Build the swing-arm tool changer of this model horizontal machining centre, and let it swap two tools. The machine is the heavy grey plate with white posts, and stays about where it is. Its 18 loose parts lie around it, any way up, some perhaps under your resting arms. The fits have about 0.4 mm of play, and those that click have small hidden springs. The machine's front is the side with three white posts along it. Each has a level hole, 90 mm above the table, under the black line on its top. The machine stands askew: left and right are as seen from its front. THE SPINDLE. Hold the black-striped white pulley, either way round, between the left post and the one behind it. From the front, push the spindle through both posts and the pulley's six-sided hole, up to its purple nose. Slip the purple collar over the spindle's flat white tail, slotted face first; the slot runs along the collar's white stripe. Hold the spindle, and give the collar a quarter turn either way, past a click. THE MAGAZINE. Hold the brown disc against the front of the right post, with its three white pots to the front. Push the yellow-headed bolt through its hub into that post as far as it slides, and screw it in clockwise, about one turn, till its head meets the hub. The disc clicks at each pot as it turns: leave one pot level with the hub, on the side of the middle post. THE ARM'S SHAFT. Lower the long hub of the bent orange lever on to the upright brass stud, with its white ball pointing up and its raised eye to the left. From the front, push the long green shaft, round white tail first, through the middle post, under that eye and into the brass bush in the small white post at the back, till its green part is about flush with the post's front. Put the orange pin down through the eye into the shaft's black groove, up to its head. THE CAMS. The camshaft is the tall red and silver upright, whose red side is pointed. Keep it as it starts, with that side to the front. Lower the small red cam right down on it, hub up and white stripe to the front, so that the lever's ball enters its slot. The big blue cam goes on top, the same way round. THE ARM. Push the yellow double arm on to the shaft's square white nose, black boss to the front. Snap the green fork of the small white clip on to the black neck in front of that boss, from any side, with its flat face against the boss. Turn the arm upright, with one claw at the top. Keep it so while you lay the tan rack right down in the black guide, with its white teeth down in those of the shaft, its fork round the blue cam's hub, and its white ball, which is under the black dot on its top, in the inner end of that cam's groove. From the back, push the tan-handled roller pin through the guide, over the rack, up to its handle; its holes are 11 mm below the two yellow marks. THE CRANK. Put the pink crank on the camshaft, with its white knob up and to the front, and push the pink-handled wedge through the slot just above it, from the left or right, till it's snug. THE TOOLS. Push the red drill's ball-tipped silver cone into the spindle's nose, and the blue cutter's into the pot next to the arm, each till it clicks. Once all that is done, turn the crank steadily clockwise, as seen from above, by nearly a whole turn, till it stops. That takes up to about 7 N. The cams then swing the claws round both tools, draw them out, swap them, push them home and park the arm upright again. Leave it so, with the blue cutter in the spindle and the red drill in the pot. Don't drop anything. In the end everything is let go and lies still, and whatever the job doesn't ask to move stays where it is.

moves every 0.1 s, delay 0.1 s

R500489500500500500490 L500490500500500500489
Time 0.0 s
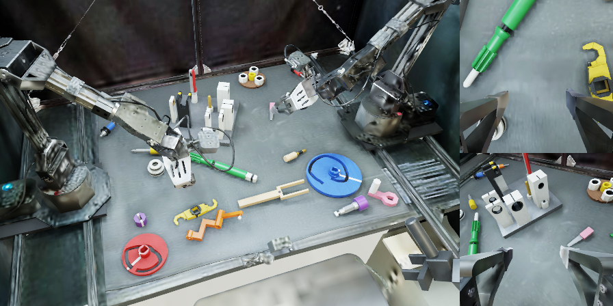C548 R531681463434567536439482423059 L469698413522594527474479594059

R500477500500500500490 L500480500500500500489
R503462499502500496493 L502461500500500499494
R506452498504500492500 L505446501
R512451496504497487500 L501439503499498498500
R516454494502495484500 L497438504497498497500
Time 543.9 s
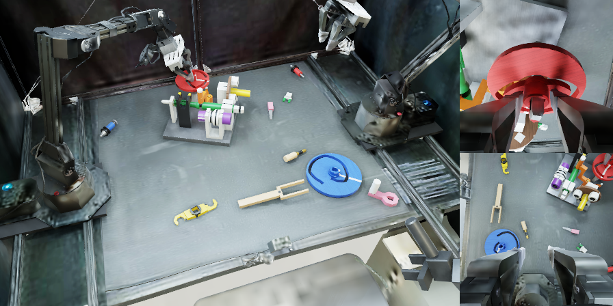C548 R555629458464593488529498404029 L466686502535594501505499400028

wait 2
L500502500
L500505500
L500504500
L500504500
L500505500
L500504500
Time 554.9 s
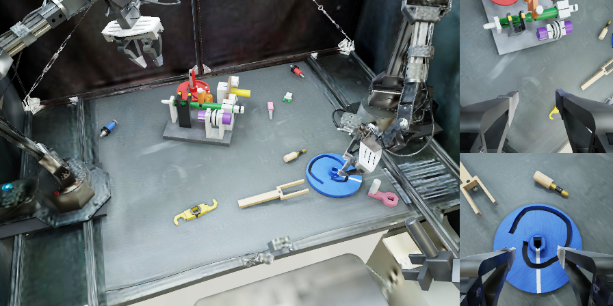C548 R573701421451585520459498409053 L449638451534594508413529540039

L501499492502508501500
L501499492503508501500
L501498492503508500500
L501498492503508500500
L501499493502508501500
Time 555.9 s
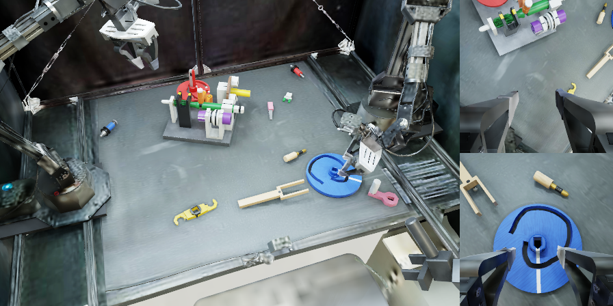C548 R573701421451585520459498409053 L448636447534594508419525554039

L503500498
L503500498
L503500499
L503500499
L503500499
L503500499
L503500499
L502500500
L502500500
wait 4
L499497493503508500500
L497495486506516500500
L496492480508520500500
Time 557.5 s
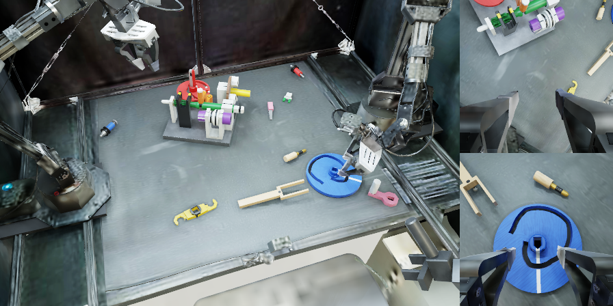C548 R573701421451585520459498409053 L448636445535594508425523562039

L494493478509521501500
L493494478509521501500
L493495478508521502500
L493495479508519502500
L493497482507517502500
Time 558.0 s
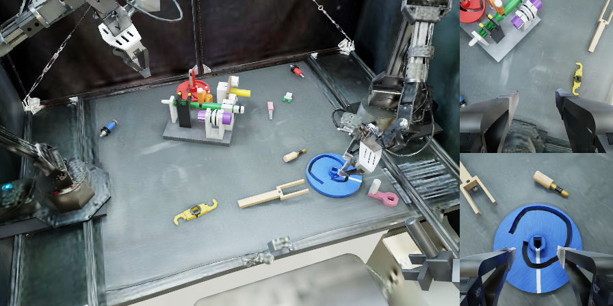C548 R573701421451585520459498409053 L446632435536593509448512584039

L494498486506514501500
L495499489504511501500
L496499491503509501500
L497500492503508501500
L498501494502506501500
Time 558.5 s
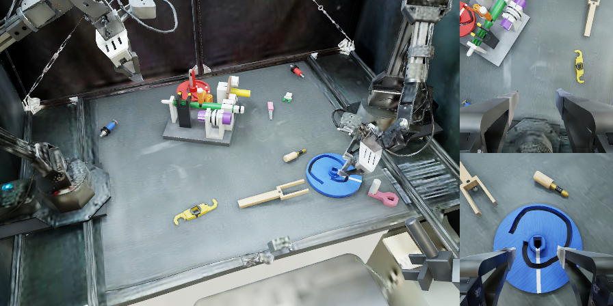C548 R573701421451585520459498409053 L445630429538592510464505593039

L497500495502505501500
L497500495502505501500
L498501496502504501500
L499501497501503501500
L499501498501502501500
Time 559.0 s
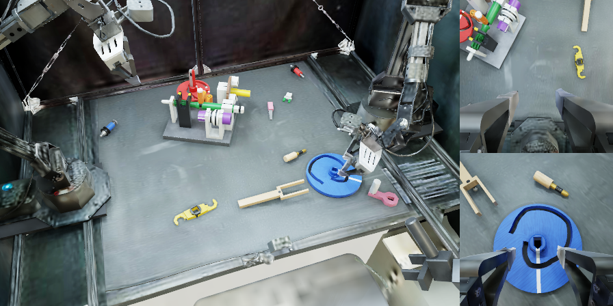C548 R573701421451585520459498409053 L445629428538592510469503595039

L498500498
L499500499501502501500
hold
hold
hold
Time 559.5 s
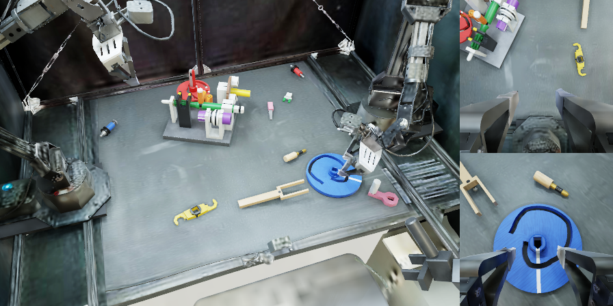C548 R573701421451585520459498409053 L444629427537592510471501596039

hold
R497505501
R496510502
R494513503
R493513504
R493511505
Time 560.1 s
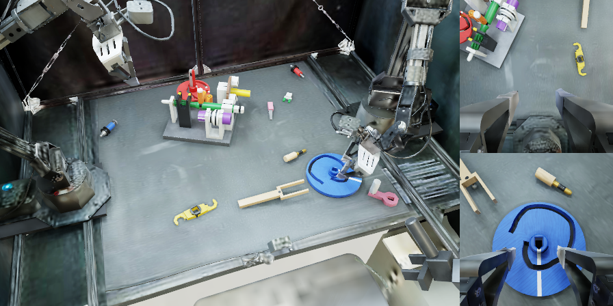C548 R572704421451585519461498408053 L444629427537592510471501596039

R494509504
R496508504
R495507503
R495507504
R495506504
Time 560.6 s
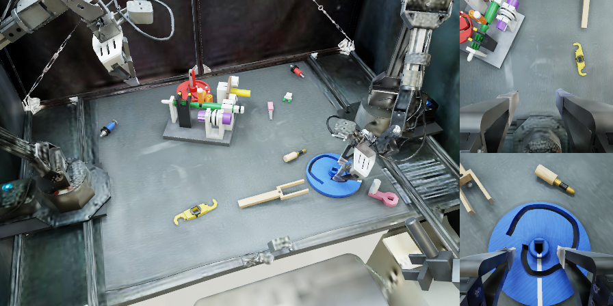C548 R571708422451585519461497408053 L444629427537592510471501596039

R496505504
R497504503
R498502503
R498501503
R498501502
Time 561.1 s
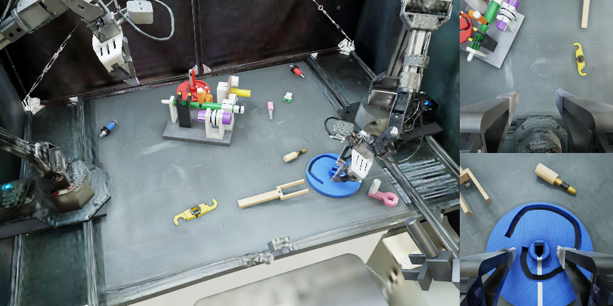C548 R570709422451585519460498408053 L444629427537592510471501596039

R498501502
R498501502
R498501503
R498501503
R499501502
R499501502
R499501502
R499501502
R499500502
R499500502
hold
R500501501501500500460
R500501501501500500460
R500500501501500500460
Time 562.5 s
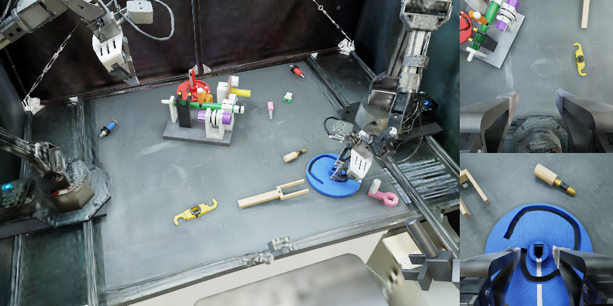C548 R570709423451585520460498408028 L444629427537592510471501596039

R500500500500500500474
R500500500500500500474
R500500500500500500474
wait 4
R500494500
R500488500
R500476500
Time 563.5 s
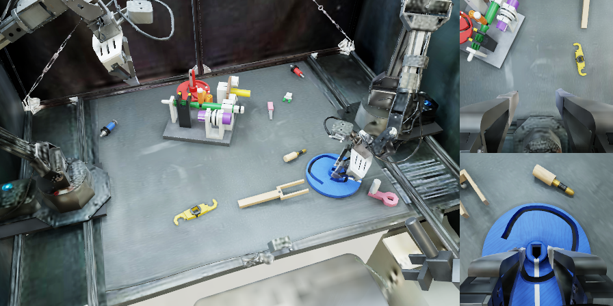C548 R570708423451585521460499409028 L444629427537592510471501596039

R499468498
R498469495
R499474494
R499482495
R499485495
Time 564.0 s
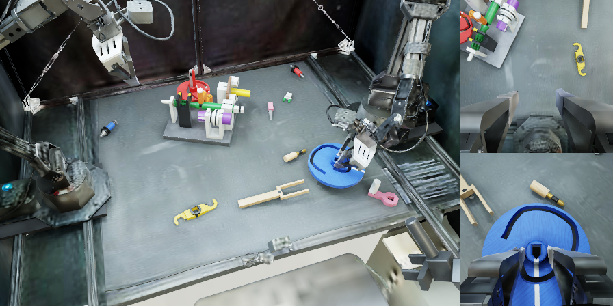C548 R570698425452585522459500409028 L444629427537592510471501596039

R499489494
R498491494
R498493494
R498494493
R499494493
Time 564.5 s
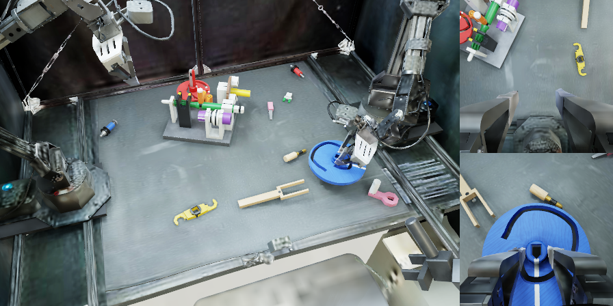C548 R570696424452585521459500409028 L444629427537592510471501596039

R499495494
R498495494
R498495494
R499495493
R499495493
R498495494
R498495494
R499495494
R499495494
R498495494
R498495494
R498495494
R498495494
R498495494
R499495494
R498495494
R499496495
R499497496
R499497497
R499497496
R499497496
R499497496
R498486496
R498475496
R496456496
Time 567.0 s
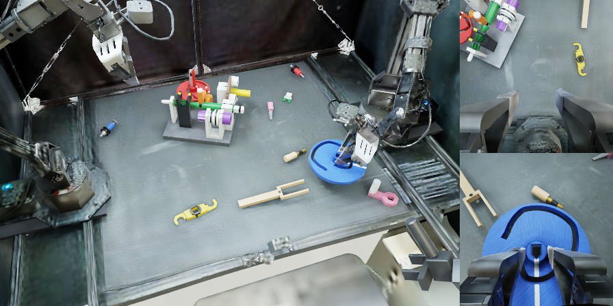C548 R570693424451585521460500408028 L444629427537592510471501596039

R494444496
R494436498
R496434499499501499490
R493438503
R490444507499501497490
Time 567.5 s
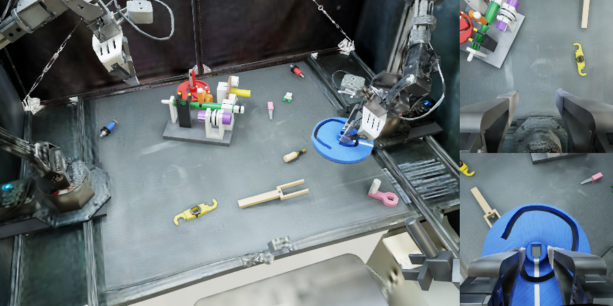C548 R568668424452585521461501408028 L444629427537592510471501596039

R482454512499501496490
R475463516499500495490
R469475520498500495490
R466483521498499494490
R471489517497499496490
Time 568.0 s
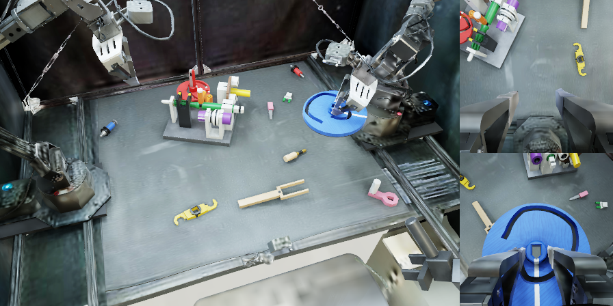C548 R558655433460589522462506408028 L444629427537592510471501596039

R470493517497499496490
R468495518497498496490
R466496520497498497490
R465496521496499498490
R464495520496498498490
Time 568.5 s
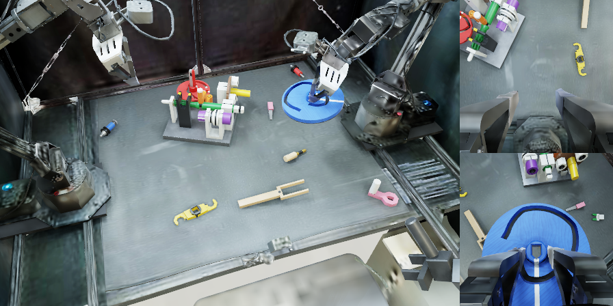C548 R544654443467593518466506406028 L444629427537592510471501596039

R463495520496498498490
R463495521496498499490
R462495522495498500490
R462495522495498500490
R462494522496498501490
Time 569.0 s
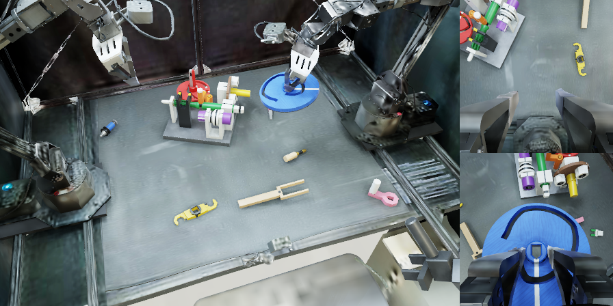C548 R531654453470595514469504405028 L444629427537592510471501596039

R462494522496497502490
R462493522496497503490
R461493522496497503490
R461493523496498504490
R461493523496498504490
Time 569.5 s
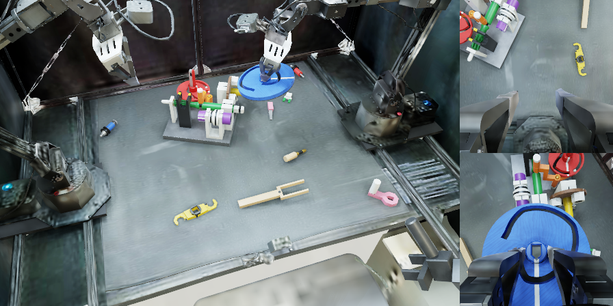C548 R515655465470595508473500404028 L444629427537592510471501596039

R461493524497498505490
R460492524497498506490
R461491524497497506490
R461491524498497506490
R461490524498498507490
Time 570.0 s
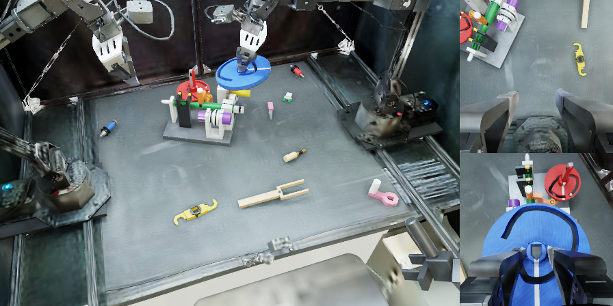C548 R502655475468594505477497403028 L444629427537592510471501596039

R461490524498498508490
R461489524499498508490
R461489525500498508490
R461488524500498509490
R461489525500498509490
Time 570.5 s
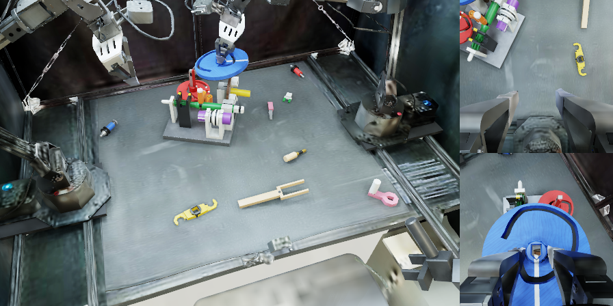C548 R487656486462593503480495402028 L444629427537592510471501596039

R461490526501498510490
R464491524502498509490
R466496522502499509490
R467502521502499510490
R474500516501499509490
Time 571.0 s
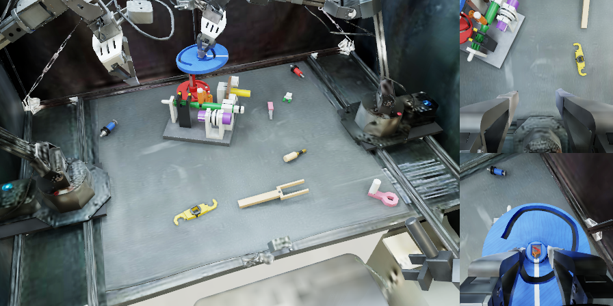C548 R473660497456590505482497402028 L444629427537592510471501596039

R480503512501499508490
R484504509501499507490
R485505507501499506490
R489506505501499505490
R493505503501499504490
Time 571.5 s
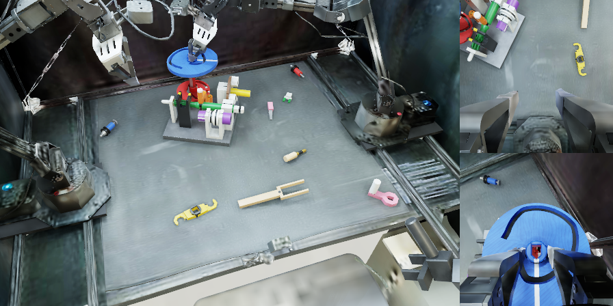C548 R467667501451587506483498401028 L444629427537592510471501596039

R496502502500500504490
R497501500500500503490
R497499501500500503490
R497497500500500503490
R497496500500500504490
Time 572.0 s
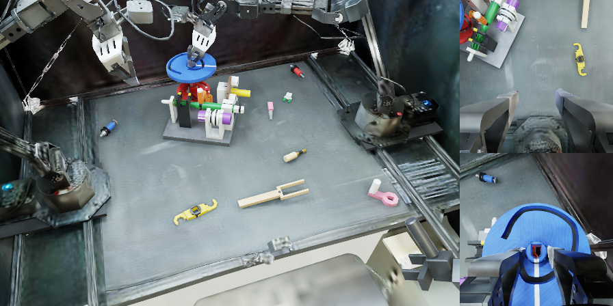C548 R466671502451587506483498401028 L444629427537592510471501596039

R498496500500500504490
R498495500500499503490
R499494500
R499494500
R499493500
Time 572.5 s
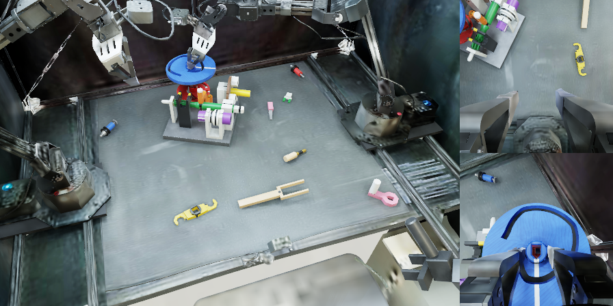C548 R466672502450587506484498401028 L444629427537592510471501596039

R499493500
R499494500
R499493500
R499493500
R499493500
R499494499
R499494500
R500494500
R500494500
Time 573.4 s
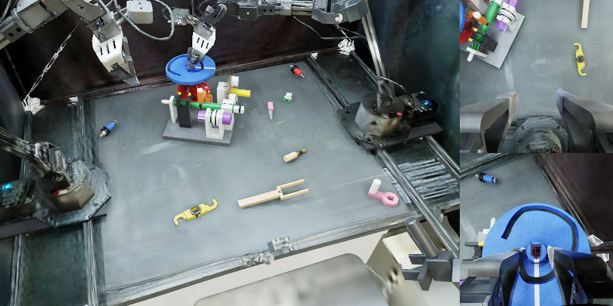C548 R466672502450586506484497401028 L444629427537592510471501596039

R500494500
R500494500
R500494500
R500494500
R500494500
R500494500
R500494500
R500494500
R500494500
R500494500
R500495500
R500496500
R500497500
R500496500
R500495500500501502490
R500494501
R500493501
R500493502501502501490
R499494501
R499495500
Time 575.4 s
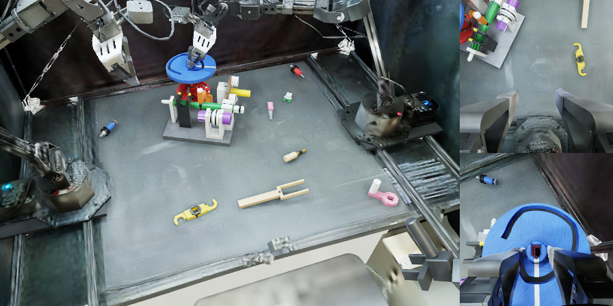C548 R466671502449586507483498401028 L444629427537592510471501596039

R498495498
R498495498
R498495498
R498495498
R498495498
R498495499
R498497499
R499497499
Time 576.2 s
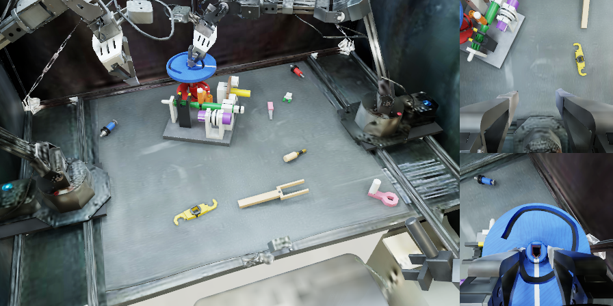C548 R466671503449586508482498402028 L444629427537592510471501596039

R499497499
R498497499
R498497499
R498498499
R498498499
R498498499
R498498499
R498498499
R498498499
R499499499
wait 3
R500502498
R500503498
R499502498
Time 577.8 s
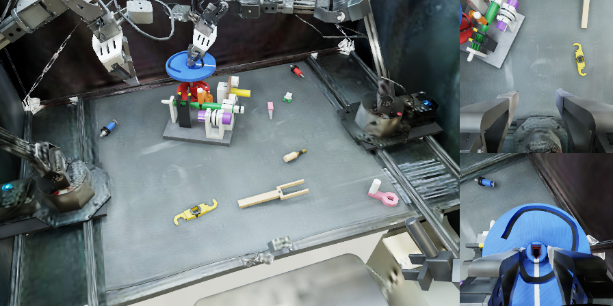C548 R466670503448585508482498402028 L444629427537592510471501596039

R500503497
R500503497
R500503498
R501503498
R501503498
R501503498
R501503498
R501503498
R501503498
R501503499
R500502499
hold
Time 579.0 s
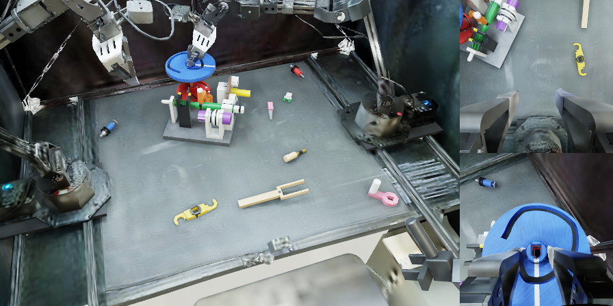C548 R466670502448585508482498402028 L444629427537592510471501596039

hold
hold
hold
hold
hold
R500502500
R501503501
R500504500
R500504500
R500503501
R500502500
R500502501
R500502501
R500502500
R500502500
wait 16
R500501500
hold
R500502500
R500503500
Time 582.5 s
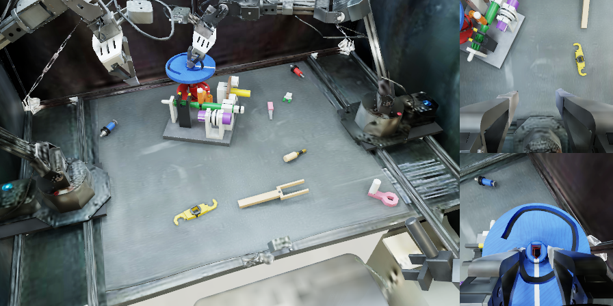C548 R466671502448585508482498402028 L444629427537592510471501596039

R500502500
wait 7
R500501500
hold
R500502500
hold
